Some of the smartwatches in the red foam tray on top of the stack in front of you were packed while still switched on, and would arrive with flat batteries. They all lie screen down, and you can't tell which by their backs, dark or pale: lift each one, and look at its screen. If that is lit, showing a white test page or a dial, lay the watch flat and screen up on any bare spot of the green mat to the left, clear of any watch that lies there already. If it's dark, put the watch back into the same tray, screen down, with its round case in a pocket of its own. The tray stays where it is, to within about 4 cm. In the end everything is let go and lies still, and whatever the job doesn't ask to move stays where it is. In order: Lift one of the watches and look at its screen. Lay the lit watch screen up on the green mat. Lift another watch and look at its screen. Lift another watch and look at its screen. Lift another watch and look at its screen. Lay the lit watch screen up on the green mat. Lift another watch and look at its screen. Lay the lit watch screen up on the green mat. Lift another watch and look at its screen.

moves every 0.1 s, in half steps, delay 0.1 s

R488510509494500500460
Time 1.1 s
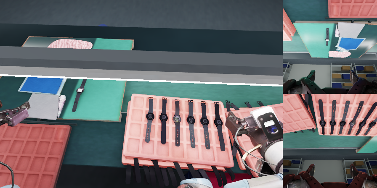C557 R583620313505556583400499507088 L398617321503553585400499504087

R475520517490500500460
R440550539476500501460
R411574560464502504490
R380598582454502504460
R358612599446504503471
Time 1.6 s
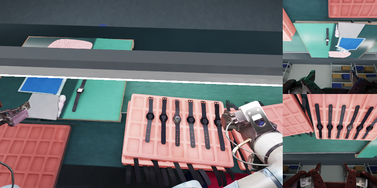C557 R577626317504564577400499506052 L398617321503553585400499504087

R343620609442504503481
R335626614440504501481
R329628614438502501494
R327632612438502501500
R325634610436502501500
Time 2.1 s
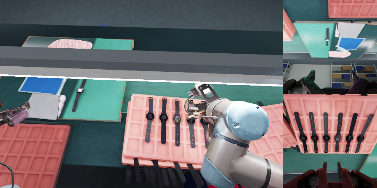C557 R555644332502584554400498508028 L398617321503553585400499504087

R325636608434500501500
R327638608434500503500
R327640608434500503500
R340646600438502503500
R354650591444502503500
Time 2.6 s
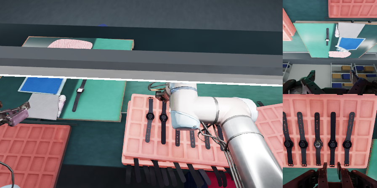C557 R530663349501597522400499509028 L398617321503553585400499504087

R391632567458502502500
R422614546470500501500
R451578528482500501500
R473550515490500500500
R486528509
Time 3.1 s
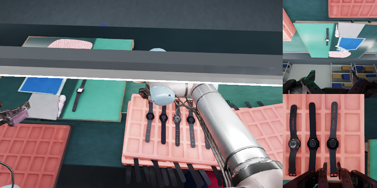C557 R514682358500600501400500510028 L398617321503553585400499504087

R492514504
R496506502
R498504502
R498502500
hold
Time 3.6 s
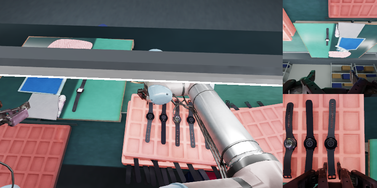C557 R513684359500600500400500510028 L398617321503553585400499504087

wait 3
R502512502500492500500
R502526502500486500500
R502546502500484500500
R502564502500484500500
R502562502500490500500
R502554502500494500500
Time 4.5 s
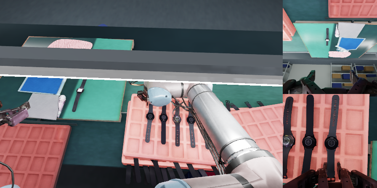C557 R513689360500600500400500504028 L398617321503553585400499504087

R504538500500496500472
R504522500500498500472
R502512500500498500472
R502506500
R502504500498500500481
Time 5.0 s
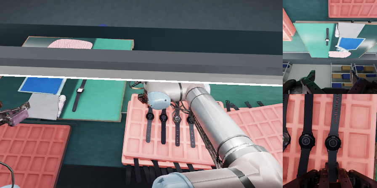C557 R513694360500600500400500502019 L398617321503553585400499504087

R502504500498500500481
R502504498498500500481
R502504498
R502504498
R502504498
R502486498 L512504503498502494500
R502468500 L524508507495504486500
R502420498 L561522515491508468500
R502374500 L591532524486512451500
R494348500498496510490 L622544530481516435500
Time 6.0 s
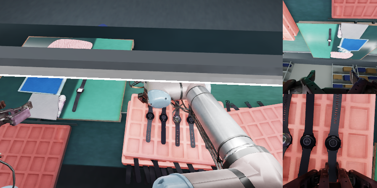C557 R513691360500600499400500502019 L401618322508554584400505506087

R484338501497494522490 L642550535478518423500
R468358499492486544490 L654554539476520417472
R452382500489482563490 L660554541474522413472
R440404499486476579490 L662556540474522411472
R432420501484474591490 L664556540472522411490
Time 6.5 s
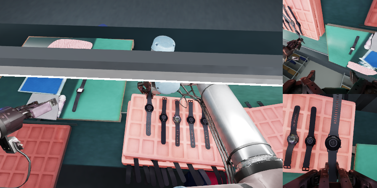C557 R510670360484599496401484497019 L422626327537554575411544512083

R428428501485472597490 L664556538472522411481
R426434503483472601490 L662556538472522411500
R426434503483472601490 L662556536474524411500
R426434505483472603490 L662556536474524411500
R428434505483472603490 L662556534474524411500
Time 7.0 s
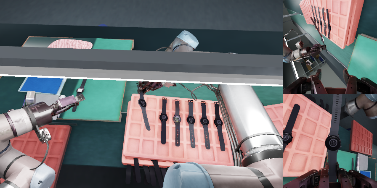C557 R498660359441579481422439487019 L447633334567539563442581512059

R428434507483472603490 L662556532474524411500
R430434507483474603490 L652554529474522417500
R430434507483474603490 L641550527476522421500
R436438509482476595490 L609542519481518439500
R440442509484478589490 L581532514486514455500
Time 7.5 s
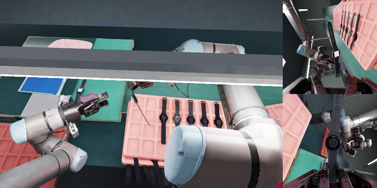C557 R487650359414536463467407486019 L470641340585511551484599505059

R452454506487484569490 L550522508491508472500
R466466506490488551490 L528514503495504484500
R478478505494494532490 L516508501498502492500
R488488503497496518490 L508504502
R494494502498498510490 L504502502
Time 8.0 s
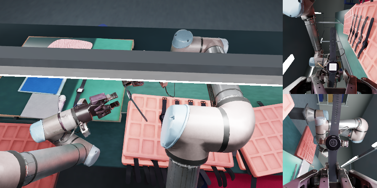C557 R481644360411503454501400491019 L478644341588500547500600500059

R498498500
R498498500
hold
hold
hold
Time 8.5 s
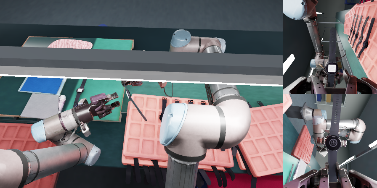C557 R480643360412500453505401491019 L479644341588500547500600500059

hold
hold
L516500509
L535502518
L562502533
L582504544
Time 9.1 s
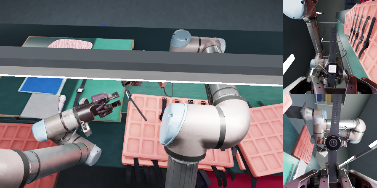C557 R480643360412500453505400491019 L480644342588500547500600500059

L578502540
L570502537
L547502524500500500460
L529502515500500500460
L514502507500500500460
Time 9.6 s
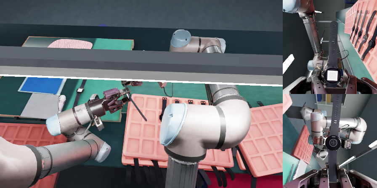C557 R480643360412500453505400491019 L491644348588500547500600500059

L506502504
L502500502500500500460
L500500500500500500460
L500500500500500500460
R500500500500500500514 L500502500500500500460
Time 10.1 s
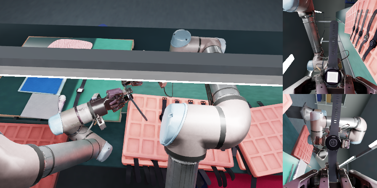C557 R480643360412500453505400491019 L492644348588500547500600500043

R502500500500500500510
R514502507500500498510 L498502500498500502490
R529502515500502498510 L498504502
R553514520501506484500 L489518515497506516490
R575526523505510470500 L479528527495510530490
